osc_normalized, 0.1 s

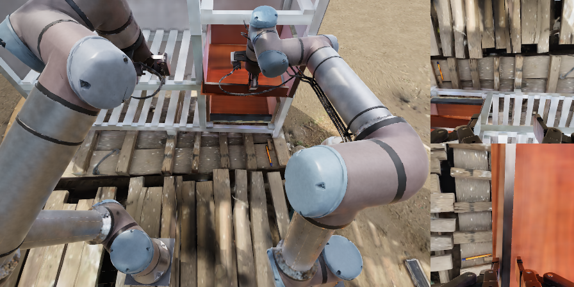R 606 -76 463, 21 0 -98, 98 0 21, 23. L 377 240 681, 34 0 -94, 0 100 0, 69. Camera -109 36 1076, 57 4 -82, 3 -100 -3

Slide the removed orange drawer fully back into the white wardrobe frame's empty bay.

[0.059, -0.003, -0.001, 0.002, -0.049, -0.001, 0.99, 0.000, 0.000, 0.000, 0.000, 0.000, 0.000, -0.58]
